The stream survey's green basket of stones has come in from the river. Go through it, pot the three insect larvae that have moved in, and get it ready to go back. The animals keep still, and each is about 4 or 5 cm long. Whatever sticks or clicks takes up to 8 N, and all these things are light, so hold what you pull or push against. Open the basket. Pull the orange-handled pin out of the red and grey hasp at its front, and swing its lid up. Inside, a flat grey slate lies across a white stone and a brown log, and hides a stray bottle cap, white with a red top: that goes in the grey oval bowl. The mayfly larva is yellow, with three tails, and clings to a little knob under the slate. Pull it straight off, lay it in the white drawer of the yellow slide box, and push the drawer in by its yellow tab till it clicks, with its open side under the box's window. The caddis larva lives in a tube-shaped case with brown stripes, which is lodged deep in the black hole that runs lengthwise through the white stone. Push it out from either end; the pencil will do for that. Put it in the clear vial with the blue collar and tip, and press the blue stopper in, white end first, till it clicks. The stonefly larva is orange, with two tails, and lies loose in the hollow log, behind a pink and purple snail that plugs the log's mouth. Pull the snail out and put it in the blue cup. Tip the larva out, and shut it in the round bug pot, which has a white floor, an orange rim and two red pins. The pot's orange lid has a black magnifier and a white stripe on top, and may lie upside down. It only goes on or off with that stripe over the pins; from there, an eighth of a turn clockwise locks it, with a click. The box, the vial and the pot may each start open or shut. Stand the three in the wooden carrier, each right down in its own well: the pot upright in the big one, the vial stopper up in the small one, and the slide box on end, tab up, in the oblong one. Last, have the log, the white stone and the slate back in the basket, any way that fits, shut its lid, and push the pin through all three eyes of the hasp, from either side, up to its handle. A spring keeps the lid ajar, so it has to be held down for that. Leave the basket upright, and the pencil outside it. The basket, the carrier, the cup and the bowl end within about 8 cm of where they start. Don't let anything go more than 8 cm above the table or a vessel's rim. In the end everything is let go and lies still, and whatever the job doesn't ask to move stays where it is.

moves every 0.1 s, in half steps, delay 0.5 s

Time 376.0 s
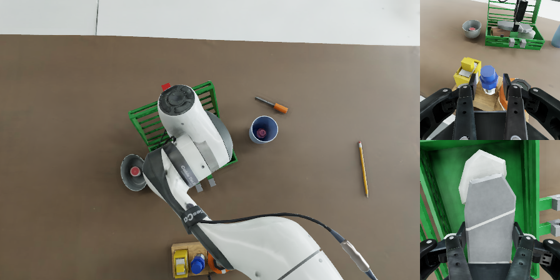C580 R494708274506598484522483404062e556615189 L499690189469548582591492540041e426585149

R499498491493496504490
R499498491493496504490
R498498492494496506490
R498498492494496506490
R498498492494496506517 L495478519496502498500
R498498492494496506517 L493456539492502498500
R498498492494496506517 L488434558489502497500
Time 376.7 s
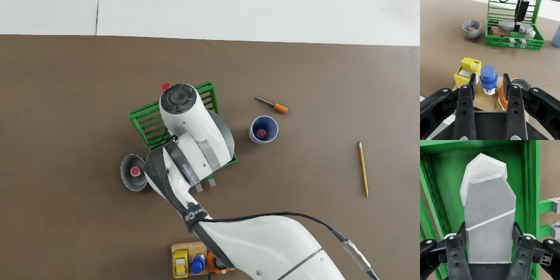C580 R495708274506598483523482404062e557615189 L499690189469548582591492540041e426585149

R498498492494498506512 L484436547490500499500
R496468498496500505500 L477420558487500498500
R496440505 L471408569483500499500
R506404510502506508494 L468404591477500497500
R518382515506512515494 L465400609476500495500
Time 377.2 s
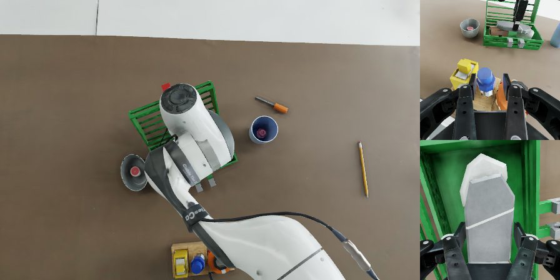C580 R495708274506598483524482405072e557615189 L500688192470550581592491539041e424584148

R539386514510518520488 L467418604478500494500
R559400509511522522494 L471442592478500494500
R570418505511524522494 L477462579479500496500
R557452494508520516500 L488482549482500497500
R564474494509520518493 L493486551482500497500
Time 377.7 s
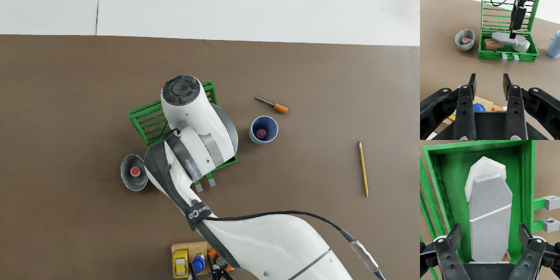C580 R495700276503598483524483405075e559613189 L498674207471556578592493539041e413581137

R570488500510520520493 L495486559479500496500
R584494508512522523494 L493484574479500496500
R573498501509518518500 L496488560481500495500
R580500501509518518494 L500494566479500496500
R580504501510518520494 L503498568478502494500
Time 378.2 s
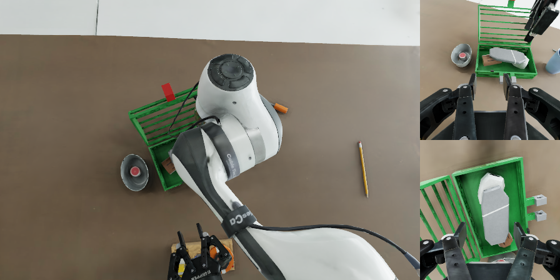C580 R504682281490599490515491402066e568602184 L493664225473563573592494539041e407580132

R587510509511520522494 L505500579476502495500
R574510503509516518500 L507504566479500496500
R578510502509516518494 L508506572476500495500
R579508504508516521494 L510508575476500495500
R588510510510518524495 L509506585475502494500
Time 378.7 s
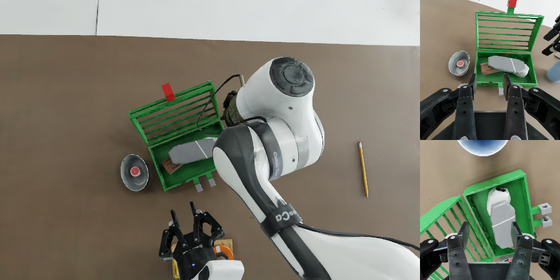C580 R516680286478597497504498400056e577594179 L489660238474568569592495539041e406580135

R575508504509516518500 L510506571478502494500
R580508506509516518500 L510508575478502494500
R579508507508518521500 L509506578478502494500
R586508512510520524500 L508504588477502493500
R576508506507516519500 L509506574480502493500
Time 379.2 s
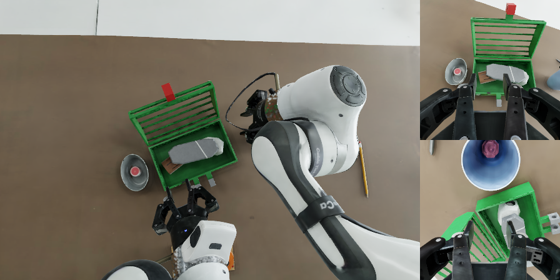C580 R529682290466594504495503400047e583590176 L486658251476573564592497539041e408580141

R580510506507516519491 L509508578478502494500
R580508508507518519491 L510510583478502494500
R587510513509520523491 L510508592477502493500
R574510507506516518500 L510510575480500493500
R574518507506516518500 L508512579478500494500
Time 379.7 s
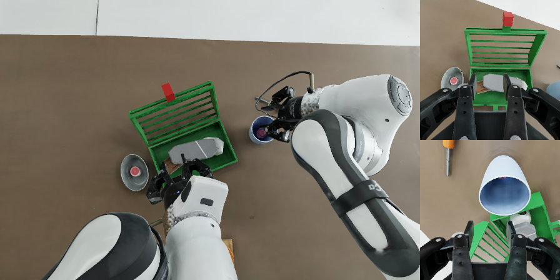C580 R544684295455589512485505401048e588589175 L484656265478578559592498538041e410581149

R571526509505516520500 L507514582479502496500
R573534513504518523500 L503514591476502495500
R561534508503514517500 L505514571479500496500
R555546507502512515500 L504516577482500497500
R545552506501512518500 L506518580483500499500
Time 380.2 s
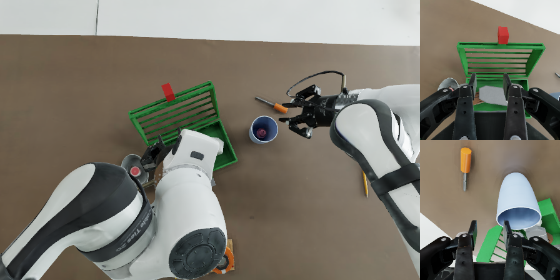C580 R558685299445582519475506403039e593589176 L482655279480582554593498538041e412583159

R546560507501512521500 L504516589483500499500
R539552502500510516500 L505518571485500498500
R539560502500510516500 L505536562487500498500
R533562504501512518500 L505550548487500498500
R530562503501512518500 L505556539488500500500
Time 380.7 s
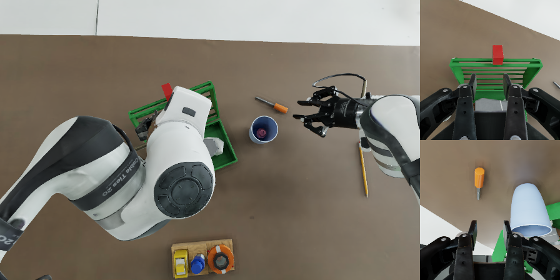C580 R568689303438574527466506406039e596590178 L480654294482585550593498537041e414587170

R526558501500510516500 L504550535490502499500
R513550502500508512500 L506536526491502501500
R500540504500506507500 L510526520493502500500
R492532507500504504500 L511518514495502499500
R491526508 L511516510495502499500
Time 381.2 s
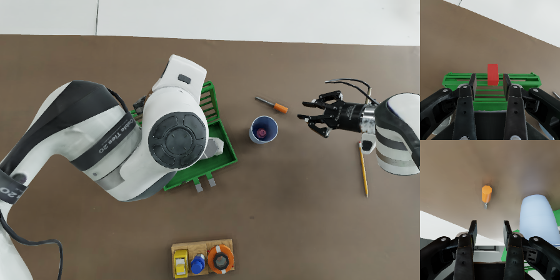C580 R575698305432566532460503408039e598594184 L478656305482586547593499538041e415591179

R494524510 L510516508493502500500
R497524511501504502500 L510518508493502500500
R500526512 L510518508493502500500
R500528512501504502500 L510518508493502500500
R503524510 L510520508493502500500
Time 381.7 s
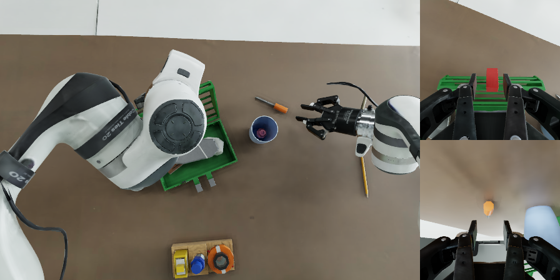C580 R575706305429562534457500410039e599597188 L478659308482587546592499538041e416593183

R505520509 L510520508493502500500
R509516507 L509518507493502500500
R509512504 L508516505
R509510504 L508514502
R508510502 L507512500
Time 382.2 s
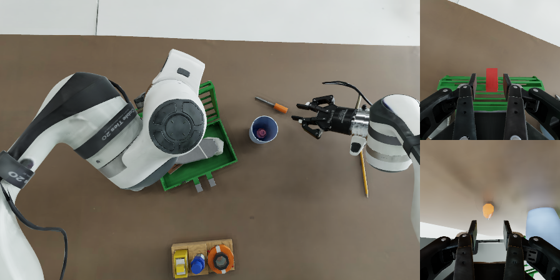C580 R573708306428560534457499410039e599599190 L478659308482587546593499538041e416593183

R508510502 L507512500
R508510502 L507512500
R508510502 L507512500
R508510502 L507514500
R508510502 L507514500
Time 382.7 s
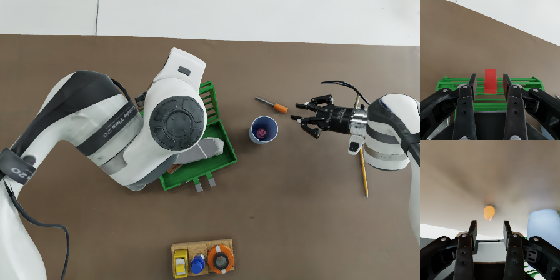C580 R573709307428560534457499410039e599599191 L478660309483587546593499537041e416594184

R507510500 L506514499
R504506500 L506512499
R502504499 L505510497
L505508497
L505508497
L505508497
L505508497
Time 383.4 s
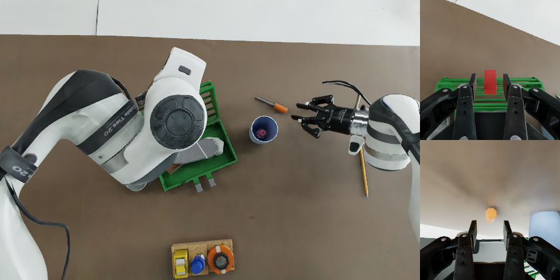C580 R574710307428560535456499410039e599600192 L478660309483587546593499537041e416594184

L503508498
L503506498
L503504498
L503500498
hold
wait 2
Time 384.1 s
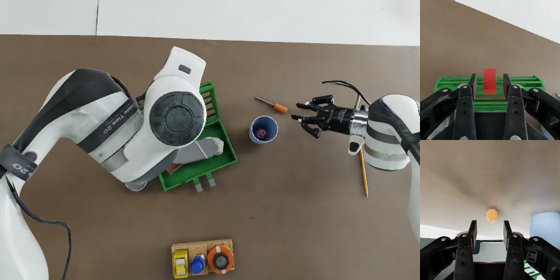C580 R574710307428560535456500410039e599600192 L478661309483588544593500537041e417595185

hold
hold
hold
hold
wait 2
R488506503
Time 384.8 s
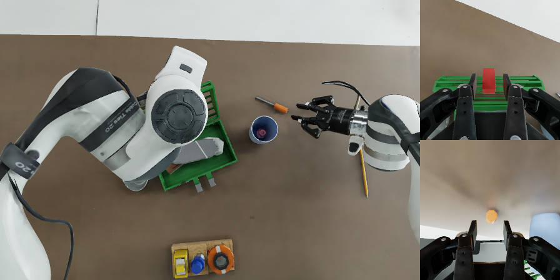C580 R574711307428560535456500410039e599600192 L479662309483588543593500537041e417595185

R476516507
R467522511 L497514507
R466528513 L494524510
R471530515 L495534515
R481524516 L497530514
R488520519 L499528514
R490516522 L502524515
R488514523 L503520517
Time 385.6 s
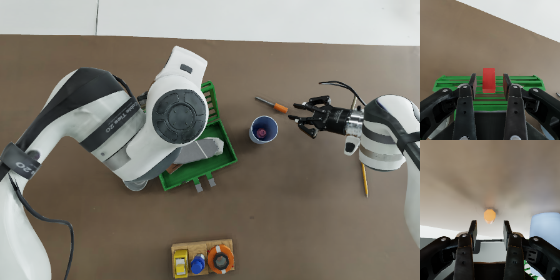C580 R571712307428560536456500410039e599600192 L479662309483588543593500537041e417595185

R487516524 L502520520506502499500
R484518524 L501522521506502499500
R484518524 L501522521506502499500
R487516522 L501518518506502499500
R491512520 L500512516506502499500
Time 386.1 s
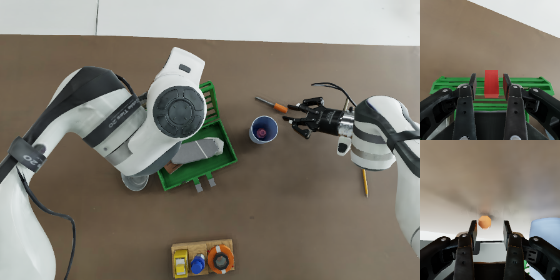C580 R568715307428560535456499410039e597601193 L477667310482589541593502538041e417597187

R495510519 L501506513507502500500
R497508518 L500504512507502500500
R498506515 L500502512507502500500
R498506513 L500502512507502500500
R499506510 L500502512507502500500
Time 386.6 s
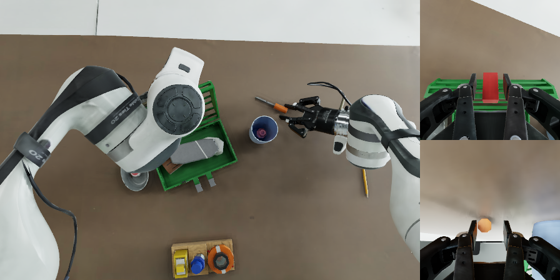C580 R566716308428560535456499410039e597603195 L477670312482589541593501537041e418598188

R499506510 L500502512507502500500
R499504510 L500502512507502500500
R499504510 L499504510
R499504510 L499506505
R499506510 L497506502
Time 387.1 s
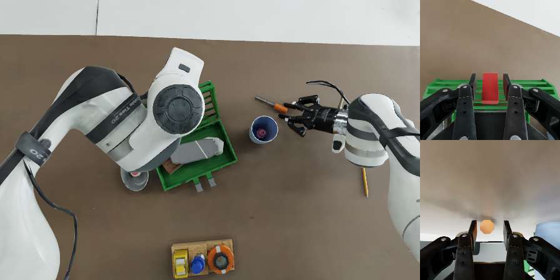C580 R566717310428560535456500410039e597603195 L477670312482589541593501537041e418598188

R498506508 L496502500
R498506508
R500504507 L497498499
R500504507 L499496498
R500502507 L501496497
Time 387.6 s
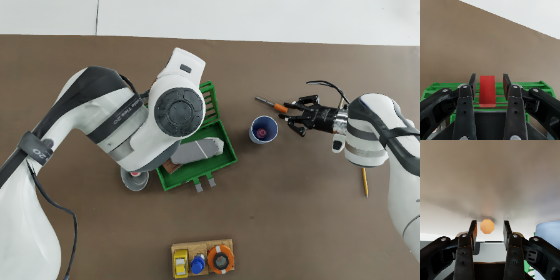C580 R566717310428560535456500410039e597604195 L478670313483588544593501536041e418598188

R499504505 L501496497
R500504504 L501496497
R500504504 L501496497
R500504504 L501496497
R500504504 L501496497
R500504504 L499496498
R500502504 L499498498
R500502504 L496498498
R500500504
hold
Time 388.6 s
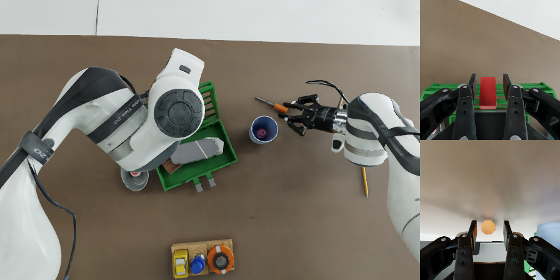C580 R565717310428560535456500410039e596604196 L477671313483588544593500537041e418598189

hold
R501500502498502501462 L499498498500500500460
R503500501498502501462 L499498498500500500460
R502502499498502501463 L499498498500500500460
R502502499498502501479 L499498498500500500473
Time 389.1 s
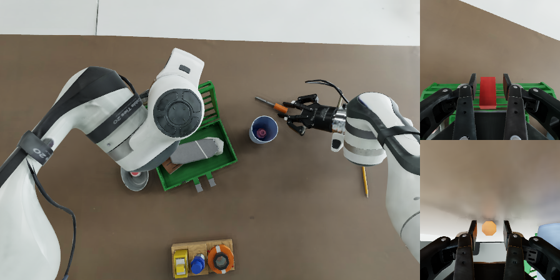C580 R565717311428560535456500410039e596604196 L477671313483588544593500537041e417598189

R501502497498500501482 L501498497500500500477
R501502497499500498482 L501498497500500500477
R501502497499500498482 L500498496500500500477
L500500496
L501500497
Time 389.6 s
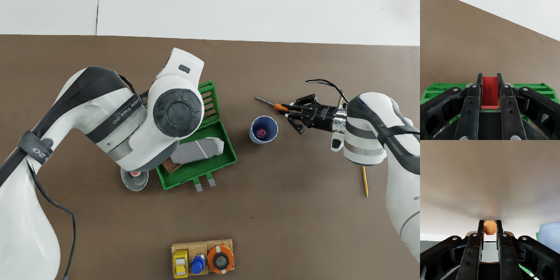C580 R565717311428560536455500410019e596604196 L477670314483588544593500537023e417598189

L500498496
L501498497
L500500496
L500498496
L500498496
L501498497
L510490471509500504490
L521480446520500509490
L523480444520500509490
L529476424524500509490
L531476412527502510490
L521480427521502508490
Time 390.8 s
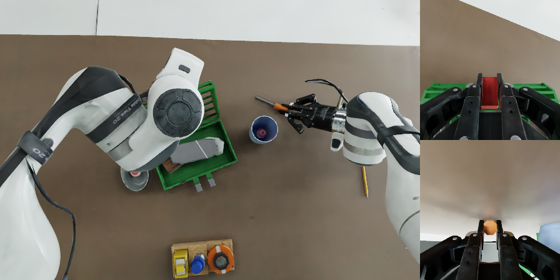C580 R565717311428560536455500411019e596604196 L477670313483588544593500537023e417597188

L522484417524500509490
L522488412525500511490
L518492429521500508490
R501474497 L521498418521500508490
R501446497 L521506411522500510490
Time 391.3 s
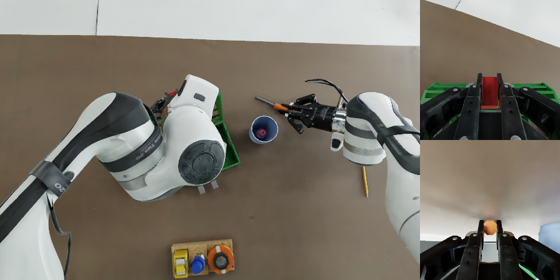C580 R565717311429560536455500411019e596604196 L482667305478579557593500537023e418593181

R501442497 L516508425517498509490
R496414493 L517516423509498507490
R494398490502496503490 L516524425503498505490
R491386485504494502490 L514528426
R487378478508486502490 L517538423
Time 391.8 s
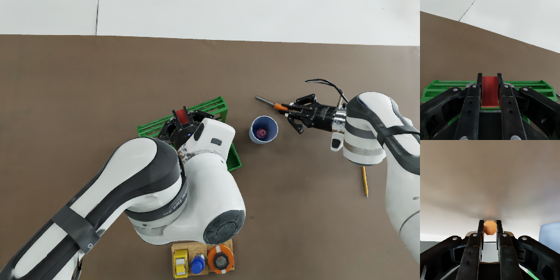C580 R566717311429560536455500411019e596604196 L487664293474567569594499535023e418588171

R483376471513478502490 L517546420499496503490
R483384468515474502490 L516548425
R479392457518468503490 L518560424
R473398446523464503490 L518568424499496503490
R474418448523466503490 L511564437
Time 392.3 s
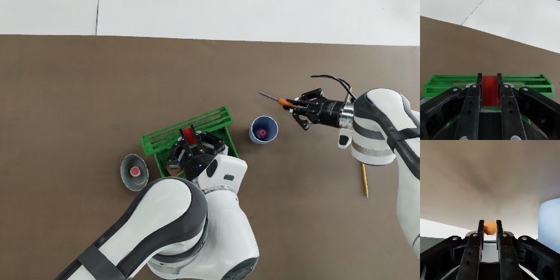C580 R566705312430561536455501411019e596599191 L492664282473561575594499535023e418586165

R469428437525466503490 L512574439
R464434424527462502490 L512580442
R467446429524466502490 L506574455
R462448420527466502490 L504578460498496504490
R455452413530464503490 L502580464499494505490
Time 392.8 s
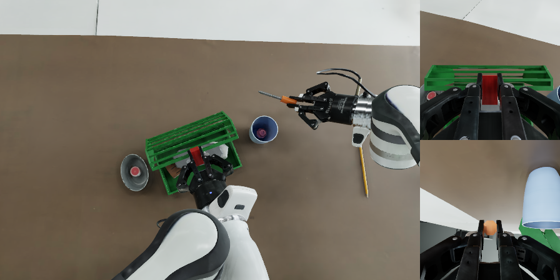C580 R563688308425559531468510406019e598593183 L496668269473559576594498535023e419585162

R456458419526468505490 L500574472499494505490
R452460412528466504490 L497574476499492505490
R450458409529466506490 L496572481499492505490
R456460419527468507490 L495564487498492504490
R453462414530468508490 L496564489498494504490
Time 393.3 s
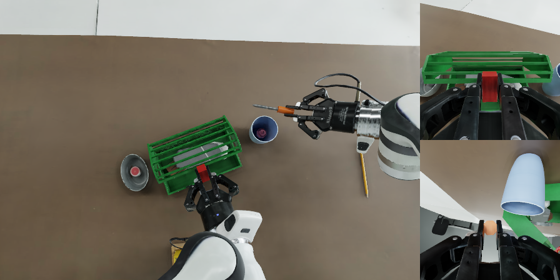C580 R557681298420555525485522404019e598589177 L500677258474559577594497533023e420585161

R451464410533466508490 L497564490499494505490
R456468422531472509490 L496556493499494505490
R453480421532470511490 L500558493500494504490
R451492422534470514490 L502562492500496504490
R458492437530474515490 L500552496500496504490
